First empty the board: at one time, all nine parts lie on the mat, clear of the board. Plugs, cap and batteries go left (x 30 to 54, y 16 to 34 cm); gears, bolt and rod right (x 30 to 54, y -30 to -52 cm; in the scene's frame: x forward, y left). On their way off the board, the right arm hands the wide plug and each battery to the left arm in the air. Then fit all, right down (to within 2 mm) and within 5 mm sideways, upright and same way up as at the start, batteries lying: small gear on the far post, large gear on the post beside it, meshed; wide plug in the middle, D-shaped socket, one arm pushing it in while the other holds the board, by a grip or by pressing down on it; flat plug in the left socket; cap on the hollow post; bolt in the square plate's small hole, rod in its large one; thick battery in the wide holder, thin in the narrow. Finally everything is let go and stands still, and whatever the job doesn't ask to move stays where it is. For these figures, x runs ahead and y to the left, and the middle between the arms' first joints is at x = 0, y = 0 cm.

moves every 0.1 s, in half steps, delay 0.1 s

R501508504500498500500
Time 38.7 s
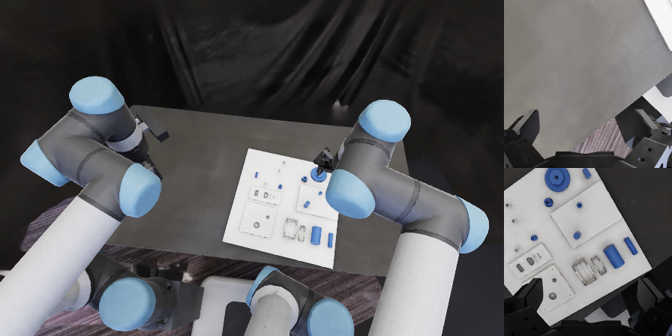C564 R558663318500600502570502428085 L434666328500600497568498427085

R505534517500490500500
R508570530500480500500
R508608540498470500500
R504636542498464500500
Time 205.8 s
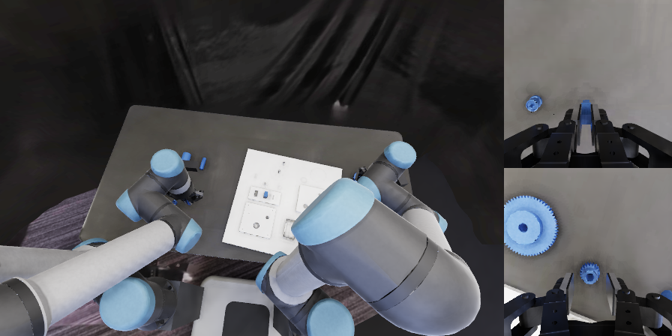C564 R603728337500600500520500402031 L450727329500600500600500491009

L672476556500512500491
L743476560498516500491
L769486541498518500491
L748496514498516500491
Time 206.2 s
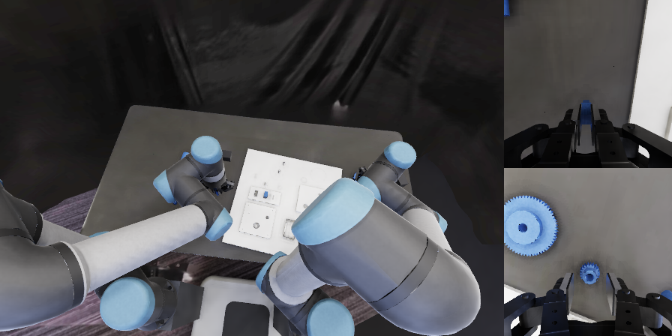C564 R603728337500600500520500402031 L481724338500600500599500484009

L676502498500512500491
L583502494
L519502498
hold
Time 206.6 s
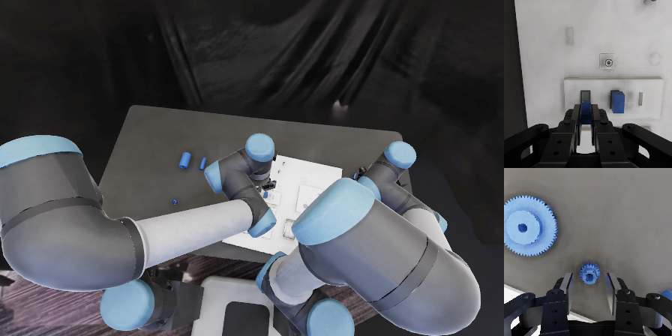C564 R603728337500600500520500402031 L509724338500600499597500477009

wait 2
L498508502
L499520504
L499526506
L497520504
L498508502
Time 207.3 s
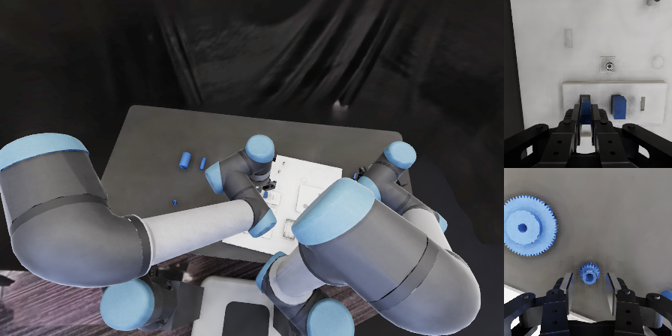C564 R603728337500600500520500402031 L510726339500600499597500477009

L498504500
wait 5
L498504500
L498504500
L498506500
L500504500
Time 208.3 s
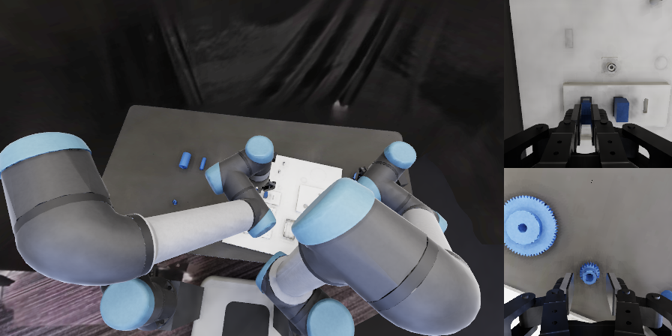C564 R603728337500600500520500402031 L509727339500600499597500477009

L500504500
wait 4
L500502500
L498502500498500502491
L498502500
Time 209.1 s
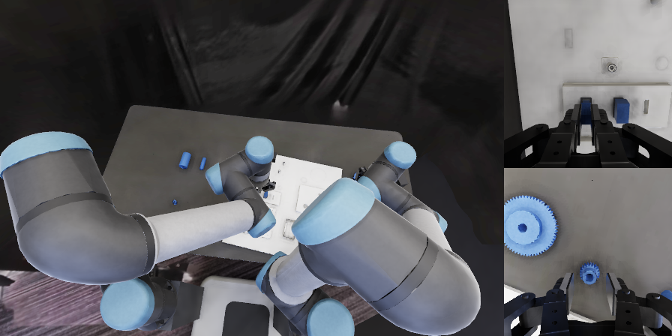C564 R603728337500600500520500402031 L509728339500600499597500477009

L500502500
hold
hold
L502500500
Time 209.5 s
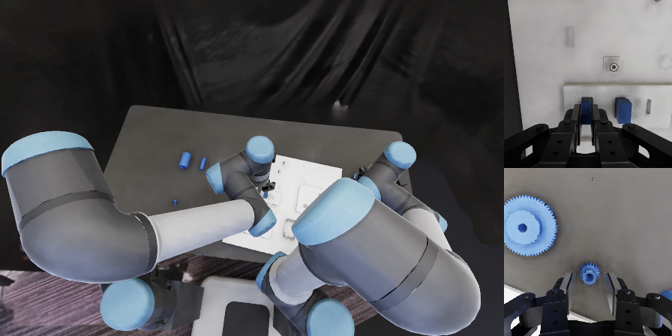C564 R603728337500600500520500402031 L509729339499600498597500477009

hold
L502502500
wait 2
L500502500
L500504500
L500506500
hold
L500500500
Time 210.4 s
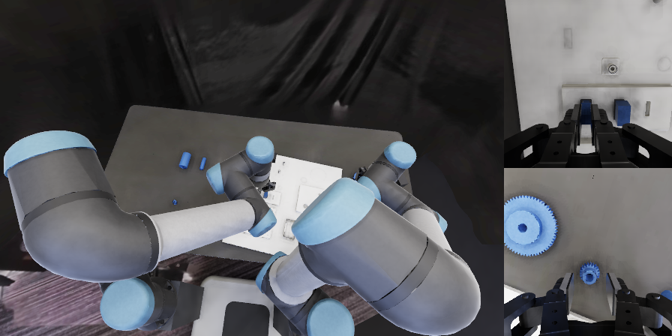C564 R603728337500600500520500402031 L509729339499600498597500477009

L500500500
hold
hold
hold
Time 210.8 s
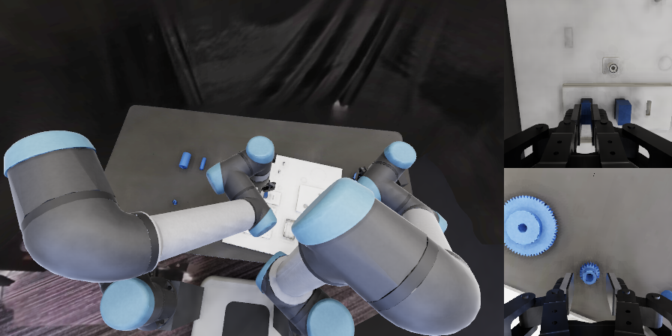C564 R603728337500600500520500402031 L509729339499600498597500477009

L502500500
hold
L502502500
L500504500
L500504500
L500504500
L498506500
L498508500
L500500500
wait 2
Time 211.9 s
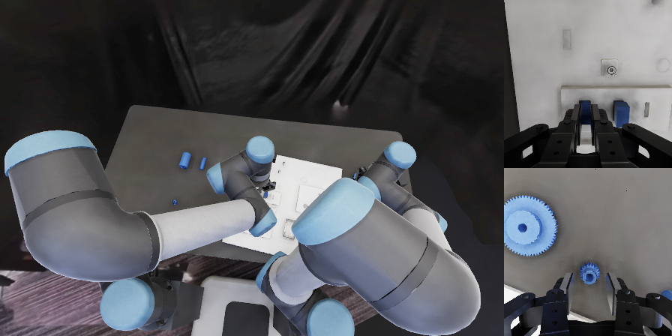C564 R603728337500600500520500402031 L510729339500600498597500477009

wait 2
L500496500
L500490500
L500490500
L502492500
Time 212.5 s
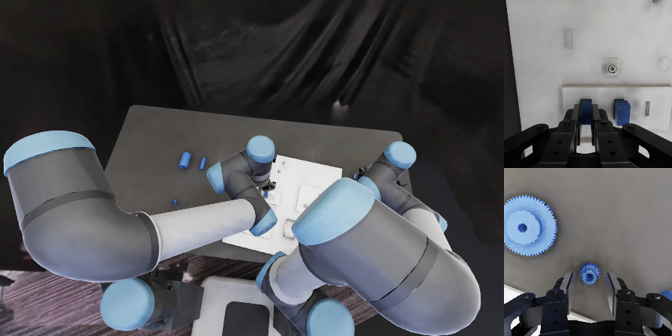C564 R603728337500600500520500402031 L509729339499600498597501477009

L502496502
L502496502
L502496500
L502496500
L502496500
L502496502
L502496500
L502496500
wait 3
L500490500
L497474495
L495466493502500498491
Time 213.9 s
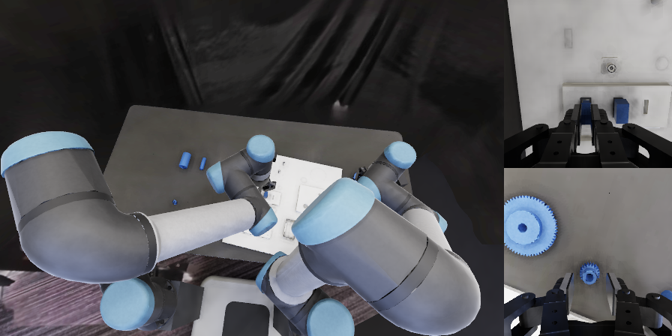C564 R603728337500600500520500402031 L509727339499600498597501477009

L499476494
L500492498
hold
hold
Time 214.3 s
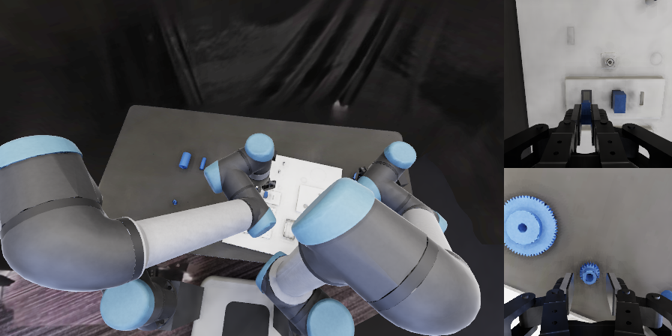C564 R603728337500600500520500402031 L509724338500600499597500477009

hold
L500508502
L501520504
L501526504498500500491
L500520502
L498510502
L498504502
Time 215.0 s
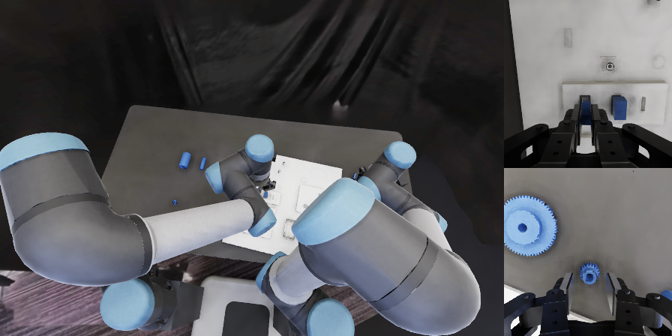C564 R603728337500600500520500402031 L510727339500600499597499477009

L498504500
L498504500
L498504500
L498504500
L498504500
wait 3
L500504500
hold
hold
L498502500
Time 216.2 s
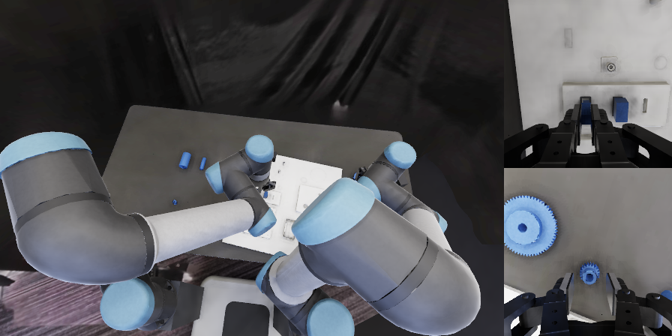C564 R603728337500600500520500402031 L510727339500600498597500477009

L498504500
L500504500
hold
hold
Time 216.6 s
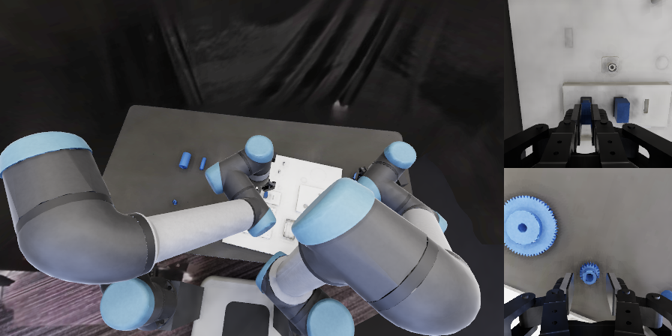C564 R603728337500600500520500402031 L509728339500600498597500477009

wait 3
L500502500
hold
hold
L500502500
hold
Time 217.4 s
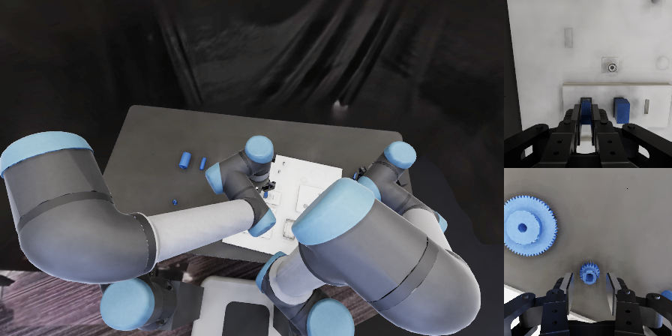C564 R603728337500600500520500402031 L509728339500600498597500477009

hold
L500502500
L500504500
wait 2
L498502500
hold
L498504500
L500506500
L500506500
L498508500
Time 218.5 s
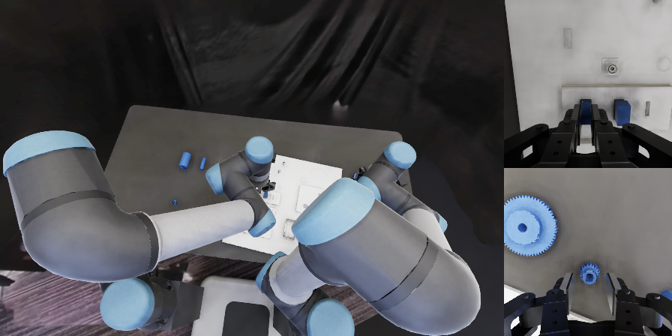C564 R603728337500600500520500402031 L510729339500600498597499477009

L500500500
hold
L498494500
hold
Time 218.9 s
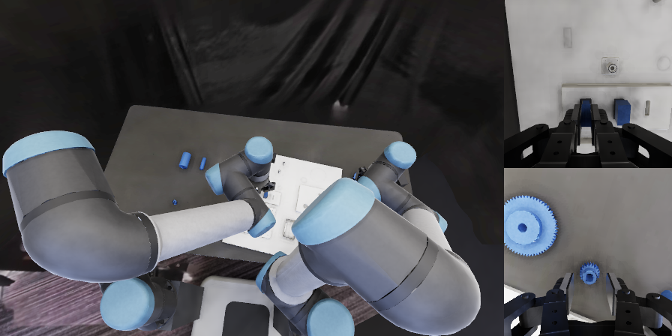C564 R603728337500600500520500402031 L509729339500600498597499477009

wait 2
L502500500
L502502500
L502504500
hold
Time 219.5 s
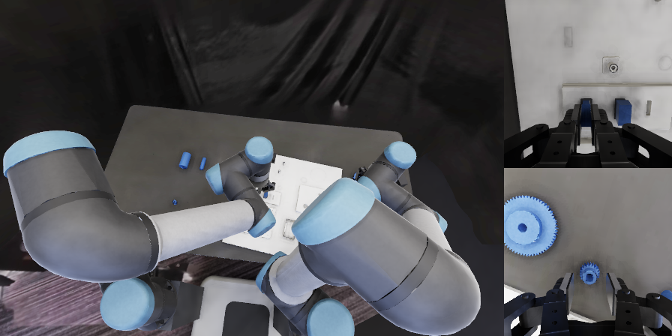C564 R603728337500600500520500402031 L509730339500600498597500477009

L500504500
L500504500
L500504500
L500504500
L498506500
L498506500
L500500500
hold
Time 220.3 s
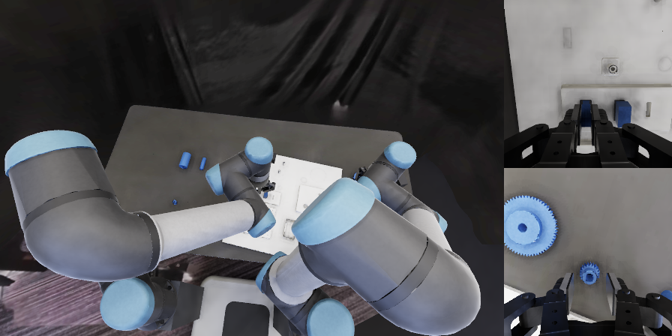C564 R603728337500600500520500402031 L509730339500600498597499477009

hold
hold
L500504500
L500504500
L500506500
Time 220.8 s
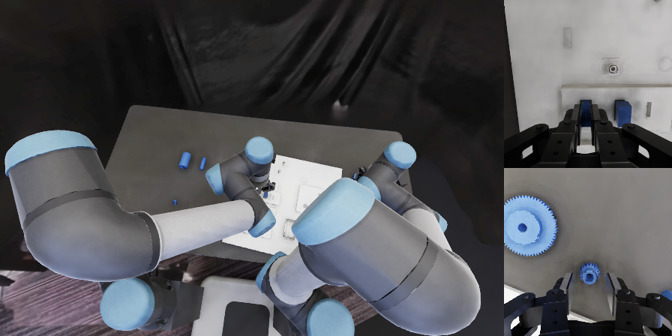C564 R603728337500600500520500402031 L509730339500600498597500477009

L500500500
L500500500
L494486497
L496490497
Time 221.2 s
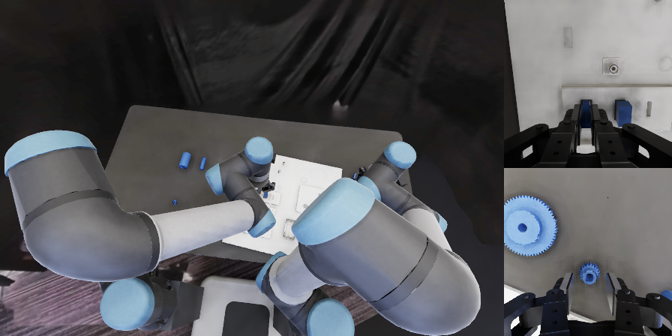C564 R603728337500600500520500402031 L509730339500600498597500477009

L498492498
L500494500
L500490500
L500488500
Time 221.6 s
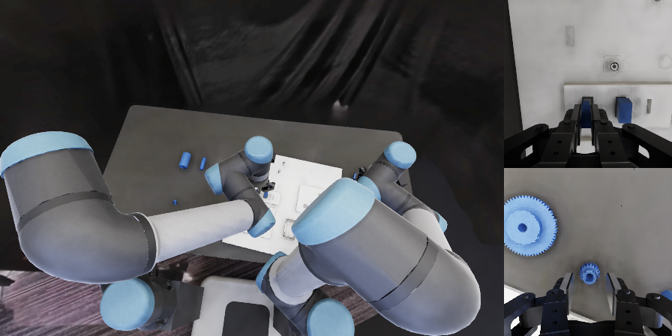C564 R603728337500600500520500402031 L509729339500600498597500477009

L500486500
L502490500
L502492500
L502494502
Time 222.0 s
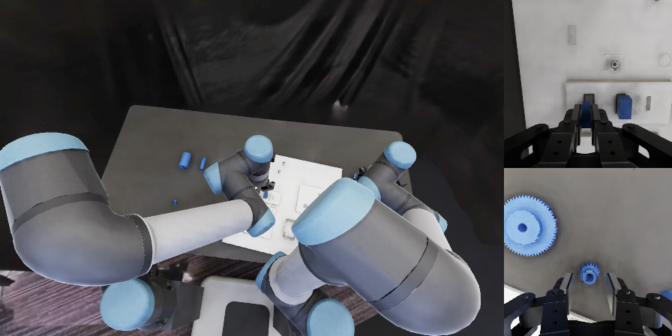C564 R603728337500600500520500402031 L509727339500600498597500477009

L502494502
L502496500
L504496501
L504496501
L502496500
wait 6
L502492500
L503482496
L503476496
L503484496
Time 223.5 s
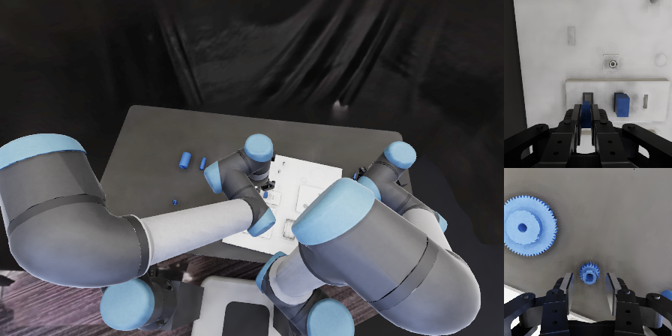C564 R603728337500600500520500402031 L509725338500600498597500477009

L504494501
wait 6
L500500502
L499500504
L499502506498500502491
L499502506
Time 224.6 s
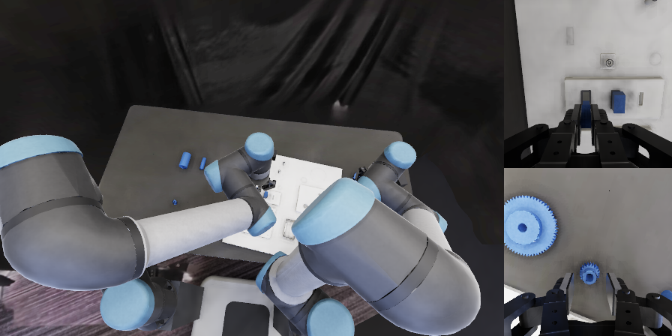C564 R603728337500600500520500402031 L509724339500600498597500477009

L499502506
L499502506
L496502507498500502491
L497502506
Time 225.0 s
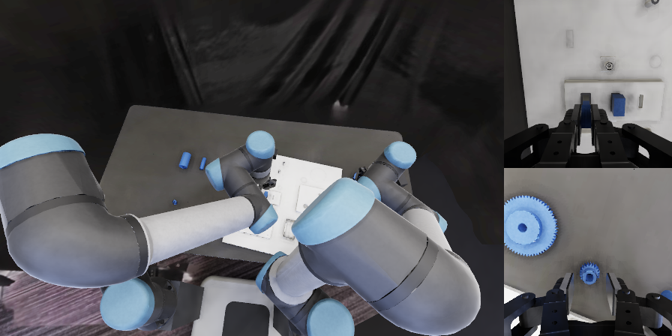C564 R603728337500600500520500402031 L510724339499600497597500477009

L497502506
L497502506
L496502507498500500491
L496502507
